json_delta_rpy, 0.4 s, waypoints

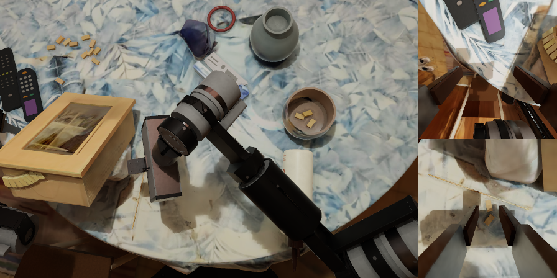R 423 142 40, -9 35 -93, 97 25 0, 28. L 477 468 95, -2 -1 -100, 2 -100 1, 74. Camera 370 -47 743, 18 10 -98, 9 -99 -9

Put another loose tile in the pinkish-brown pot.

{"right": {"position": {"x": -2.1, "y": 7.7, "z": -21.8}, "rotation": {"roll": -0.2, "pitch": 0.0, "yaw": -0.1}}}
